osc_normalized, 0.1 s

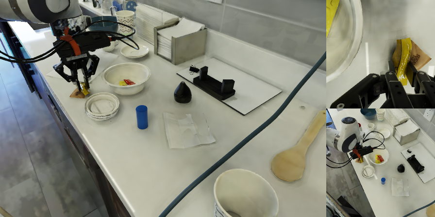R 444 102 22, -3 -1 -100, -92 38 2, 24. Camera 64 -426 406, 67 40 -63, 51 -86 -1

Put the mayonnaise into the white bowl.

[0.024, -0.031, 0.122, 0.004, 0.002, -0.028, 1.00]
